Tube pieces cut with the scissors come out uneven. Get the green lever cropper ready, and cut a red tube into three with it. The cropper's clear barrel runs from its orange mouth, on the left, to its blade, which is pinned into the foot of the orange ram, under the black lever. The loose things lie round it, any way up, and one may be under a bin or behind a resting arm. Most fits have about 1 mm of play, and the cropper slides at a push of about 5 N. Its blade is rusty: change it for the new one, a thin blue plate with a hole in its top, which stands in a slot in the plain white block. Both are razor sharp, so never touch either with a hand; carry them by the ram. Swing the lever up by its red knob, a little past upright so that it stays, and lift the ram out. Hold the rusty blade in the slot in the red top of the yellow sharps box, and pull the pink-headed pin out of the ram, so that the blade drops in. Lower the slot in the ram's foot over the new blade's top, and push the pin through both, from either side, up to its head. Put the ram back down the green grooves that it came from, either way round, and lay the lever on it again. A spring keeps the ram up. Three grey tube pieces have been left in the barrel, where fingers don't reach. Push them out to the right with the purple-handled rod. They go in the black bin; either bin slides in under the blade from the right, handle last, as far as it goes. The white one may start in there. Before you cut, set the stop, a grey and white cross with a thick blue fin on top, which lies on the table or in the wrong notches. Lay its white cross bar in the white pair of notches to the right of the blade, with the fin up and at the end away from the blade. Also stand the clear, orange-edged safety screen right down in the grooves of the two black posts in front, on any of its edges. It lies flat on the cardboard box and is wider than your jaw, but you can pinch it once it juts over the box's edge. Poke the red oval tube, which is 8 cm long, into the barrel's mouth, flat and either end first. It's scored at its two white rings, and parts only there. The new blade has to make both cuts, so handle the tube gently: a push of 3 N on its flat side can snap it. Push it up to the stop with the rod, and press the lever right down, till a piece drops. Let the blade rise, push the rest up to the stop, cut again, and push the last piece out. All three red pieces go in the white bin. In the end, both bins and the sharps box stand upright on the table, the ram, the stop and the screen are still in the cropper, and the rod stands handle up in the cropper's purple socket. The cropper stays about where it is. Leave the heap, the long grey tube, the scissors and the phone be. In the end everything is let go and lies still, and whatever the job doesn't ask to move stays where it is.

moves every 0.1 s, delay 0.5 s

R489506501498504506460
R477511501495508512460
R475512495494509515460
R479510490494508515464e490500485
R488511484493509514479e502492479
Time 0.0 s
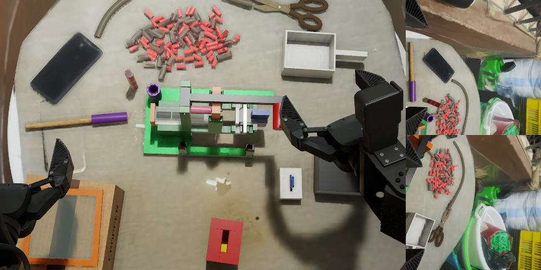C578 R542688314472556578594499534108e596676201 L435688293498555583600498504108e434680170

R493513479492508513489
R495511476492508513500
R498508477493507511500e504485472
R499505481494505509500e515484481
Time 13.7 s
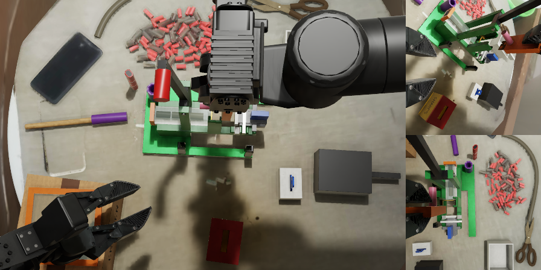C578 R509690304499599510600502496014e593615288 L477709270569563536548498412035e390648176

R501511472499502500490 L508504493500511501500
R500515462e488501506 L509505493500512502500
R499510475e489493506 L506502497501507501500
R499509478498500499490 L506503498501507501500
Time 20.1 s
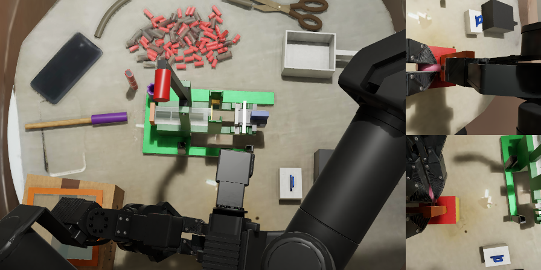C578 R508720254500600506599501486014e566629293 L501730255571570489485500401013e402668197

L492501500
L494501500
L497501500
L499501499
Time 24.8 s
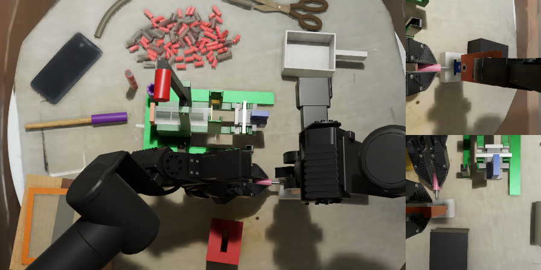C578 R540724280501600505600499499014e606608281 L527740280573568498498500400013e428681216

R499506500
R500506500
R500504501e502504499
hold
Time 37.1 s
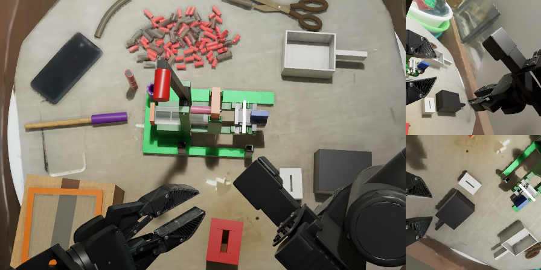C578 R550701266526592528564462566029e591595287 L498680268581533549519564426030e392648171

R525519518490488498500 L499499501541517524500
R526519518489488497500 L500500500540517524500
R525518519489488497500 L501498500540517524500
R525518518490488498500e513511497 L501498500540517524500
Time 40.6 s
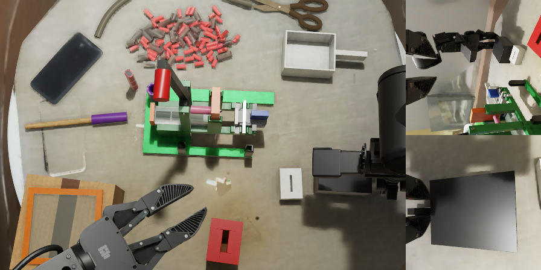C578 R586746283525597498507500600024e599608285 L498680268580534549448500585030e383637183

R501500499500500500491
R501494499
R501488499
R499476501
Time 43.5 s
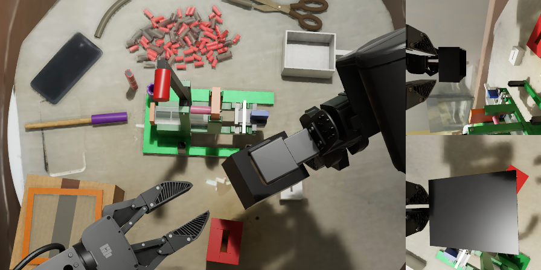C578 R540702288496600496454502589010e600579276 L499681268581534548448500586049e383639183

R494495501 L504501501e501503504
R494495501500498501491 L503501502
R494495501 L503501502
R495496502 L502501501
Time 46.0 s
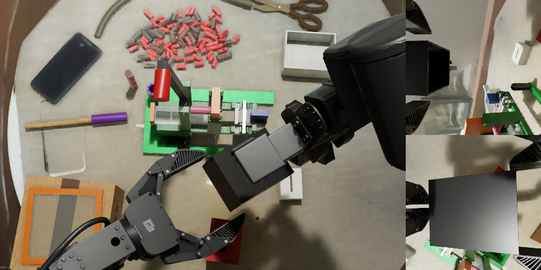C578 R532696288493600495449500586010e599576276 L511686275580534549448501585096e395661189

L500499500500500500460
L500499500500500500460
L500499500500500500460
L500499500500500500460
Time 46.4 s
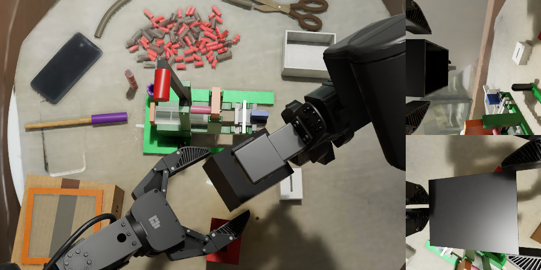C578 R532696288493600495449500586010e599576276 L512687276581534548448501586093e397662191

hold
hold
hold
hold
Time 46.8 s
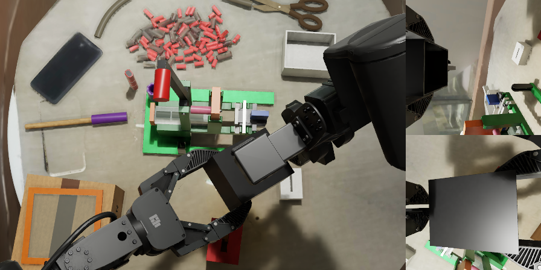C578 R532696288493600495449500586010e599576276 L513687276581535548449501586076e397662192

R500500500500499500540
R500500500500499500540
R501501499500500500540
R501501499500500500527
R502501498499500500515
R502501498499500500507
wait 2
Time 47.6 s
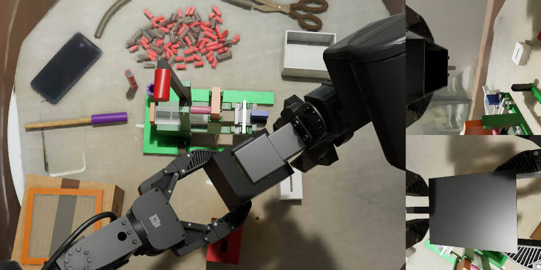C578 R532696288492600496448500585040e599576276 L513687276581535548449501586076e397662192

hold
hold
L500500500490495494490
L500500500479491488490
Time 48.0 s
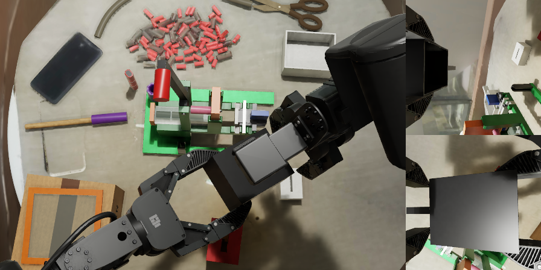C578 R532696288492600496448500585061e599576275 L513687276581535548449501586076e397662192

L499502501468486482490
L498502503461482477490
L497502503459482476490
L497503502459482477490e517511486
L497503502459482477490
L499504500459482476490
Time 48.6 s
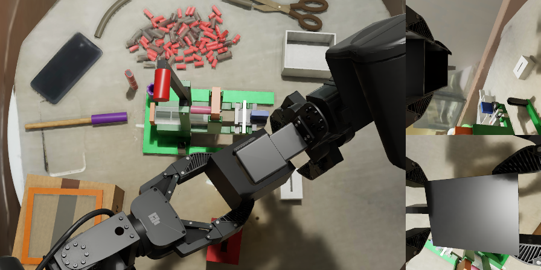C578 R532696288492600495448500585061e599576275 L513686276581535547443526578076e399665190

L499505500458482476490
L500505498458482476490
L500504499459482476490
L501502497458483475490e527505475
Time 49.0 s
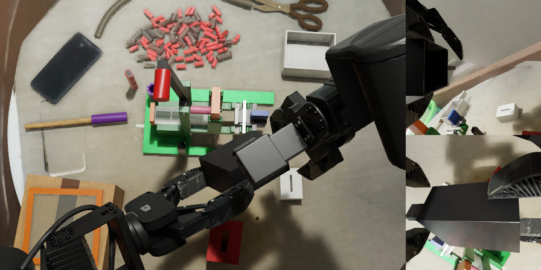C578 R532696288492600495448500585061e599576275 L513686276581534548448581529076e408671184

L501501497458483475490e531504476
L503500497459483475490
L503499497459482475490
L502498498459482475490
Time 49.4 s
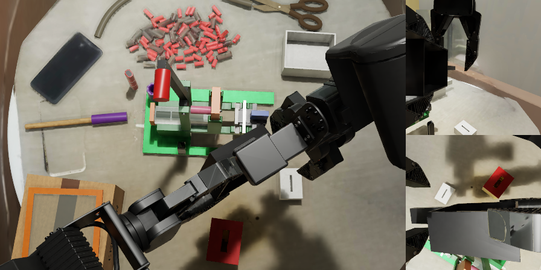C578 R532696288492600495448500585061e599576275 L512686277580535548482591464076e417674176

L502497498467485479490e531504494
L502496499474488483490e517503502
L499502497490495485490
L497505497505499485490
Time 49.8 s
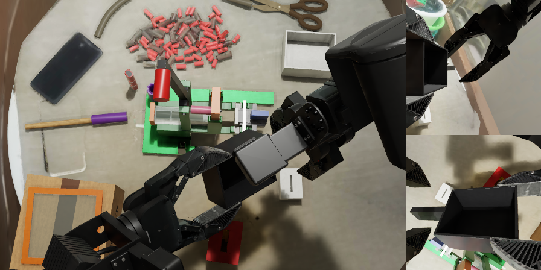C578 R532696288492600495448500585061e599576275 L512687277580536548526551418076e431677167

L490518496505499488490e485488483
L492517496504499490490e479493493
L494513496504500493490
L497508496502500496490
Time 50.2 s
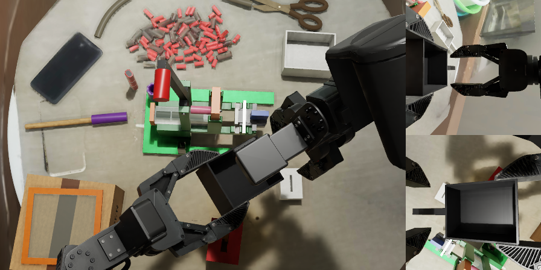C578 R532696288492600495448500585061e599576275 L513685276583529548550501414076e443678162

L498506497502500496490
L498505497503500494490e488500503
L497508497503500493490e486500505
L498508497503501494490
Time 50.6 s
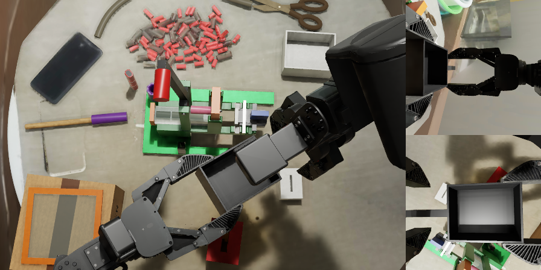C578 R532696288492600495448500585061e599576275 L510690276585513551551500414076e441675158

L499506498502501495490
L500503499
hold
L501498499
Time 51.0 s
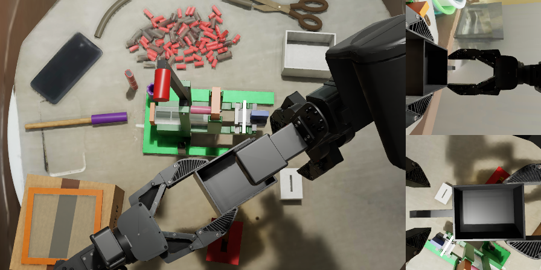C578 R532696288492600495448500585061e599576275 L509692275585504552552500414076e439675158

L501498499
L501498499
L501499499
hold
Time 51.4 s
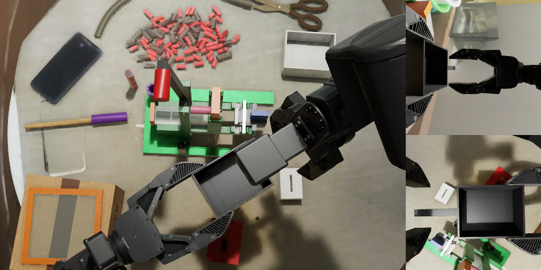C578 R532696288492600495448500585061e599576275 L508694274586499551551499414076e438675160

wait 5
R499499501500501500465
R499498501499501500465
R500498502499501500460
R500499502500500500464
R500499502500500500475
R500500501500500500489
R500500501500500500491
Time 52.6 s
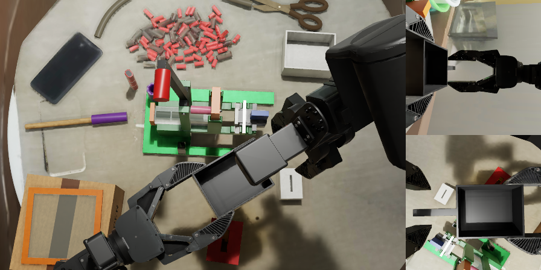C578 R532696288492600495448501586044e599576275 L508693274586498551551499414076e438675160

R500500501500500500491
R500500501500500500491
hold
hold
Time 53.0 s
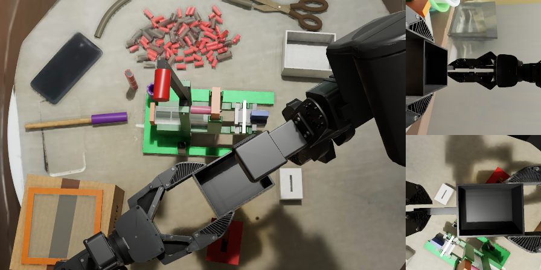C578 R532695288492600494449501586010e599576275 L508693274586498551551499414076e438675160

hold
hold
L500500500500500500525
L500500500500500500525
L500500500500500500522
L500500500500500500511
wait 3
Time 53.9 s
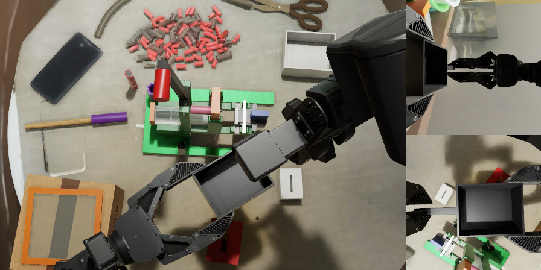C578 R532695288492599494449501586010e599576275 L508693274586498551551499414083e438675160

hold
L487501493
L474502486500500502500
L466505483499500503500
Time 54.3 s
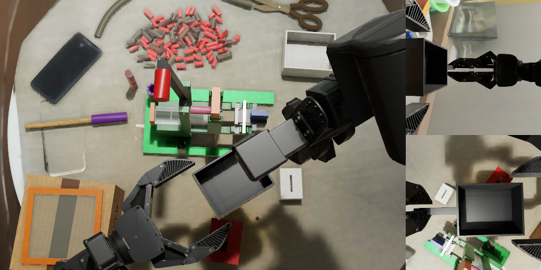C578 R532695288492599494449501586010e599576275 L508693274586498551551499414101e437675159

R509501500506504495491 L470508495497502509460
R519502501511508491491 L474514508495503515460
R522501498512507490491 L479512516495503517460
R522501498512508490491 L482511519496504517463
R522502498511508490491 L484510520496504517477
R521504499511507491491 L483510520496504517487
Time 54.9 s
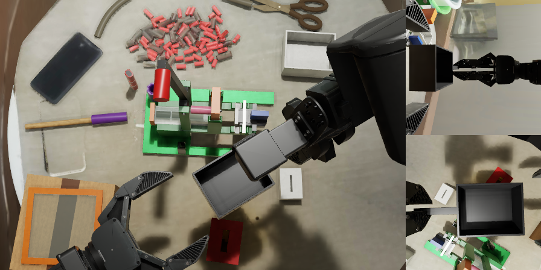C578 R533696289493600496450500587010e599576276 L499694269587502550550500413098e432672157

R522504501511508491491e472508515 L484510519496505517500e473500534
R523504500511509490491e468506514 L484510520496504517500e474500537
R524506501511510490491 L484510520496504517500
R526509501511510490491 L484510519496505517500
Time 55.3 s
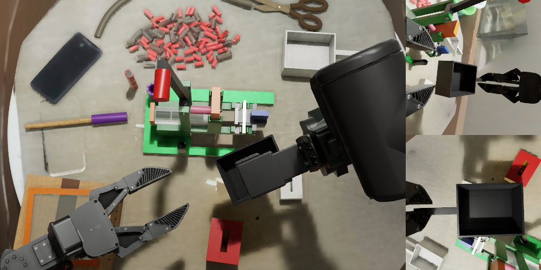C578 R543696289508599514462490592010e591574279 L491701275586527544545504411049e422671163

R529511502511511491491 L483510520496505517500
R531513502510511491491 L483510520496504517500
R530519503507512495491 L484510518496503516500
R528525504505511498491e513528510 L485508517496503514500
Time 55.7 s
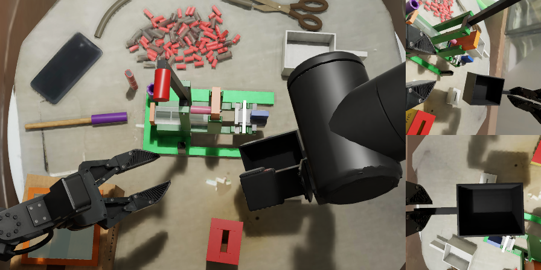C578 R553697289524593529473478594010e579576284 L484707282578550536538507408041e412671176

R522522503503509500491e518526508 L488506513497503511500
R513527502497507506491 L485508515497503512500
R507532506494505512491 L481512516496504515500
R506521503496504508491 L487506513498502510500
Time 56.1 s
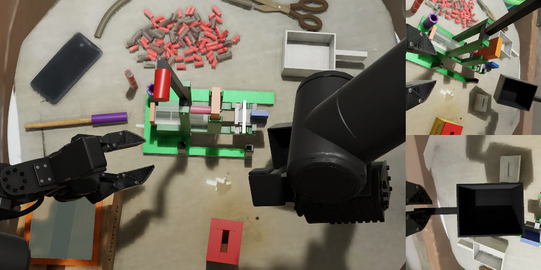C578 R563702291539584538485465593010e569579288 L476712289565571527531508405041e405670193

R503518502494502508491 L486506512497502511500
R497524505491500513491 L480511514495503515500
R497525506490501515491e549514482 L478511520496504517500
R497524505490501515491e545514481 L478512520496504518500
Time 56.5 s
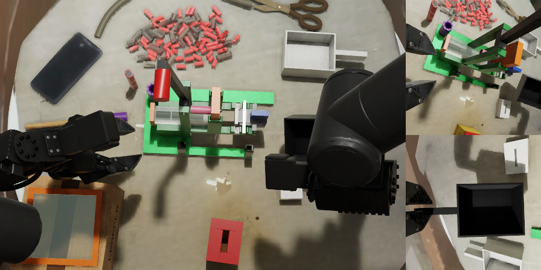C578 R570714294536587533498465594010e579588289 L469717295550585519524508403041e403667208

R496524506490501515491 L477512519495503518500
R496524506490500515491 L477511518495503517500
R496524508491500515491 L477513519495503517500
R497524507491501513491 L480513518495504516500
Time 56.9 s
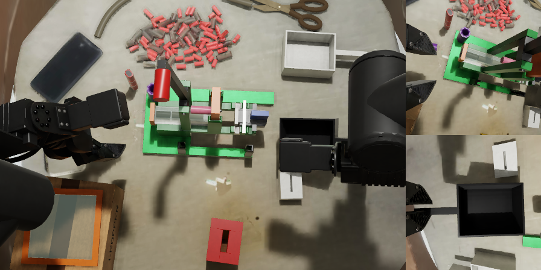C578 R570723295522595522502477597010e594593285 L462721300533594512518506402041e403663221

R500516504494501508491 L487508512497503510500e506486523
R500509507498500503491e507512497 L497510507499501505500e505491514
R496506509499500502491e502511500 L501513506500500503500
R494506510 L505514503500500502500
